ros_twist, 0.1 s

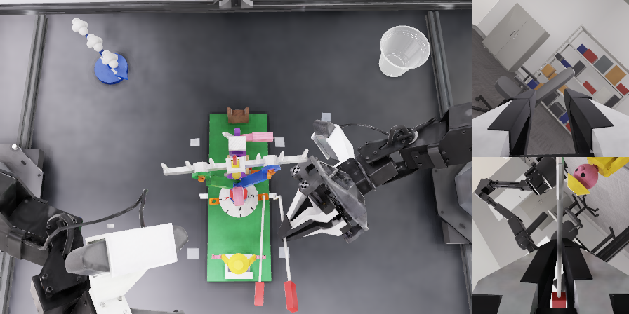R -93 -72 205, -47 81 -35, -36 -54 -76, 3. L -287 64 437, -83 -51 22, -23 67 70, 23. Camera -156 -7 800, 29 1 -96, -1 -100 -1

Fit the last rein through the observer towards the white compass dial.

right_twist: {linear: {x: 0.000, y: 0.000, z: 0.000}, angular: {x: 0.00, y: 0.00, z: 0.00}}
right_gripper: {position: 0.000}
left_twist: {linear: {x: -0.016, y: -0.010, z: -0.059}, angular: {x: -0.32, y: -0.65, z: -0.12}}
left_gripper: {position: 0.024}
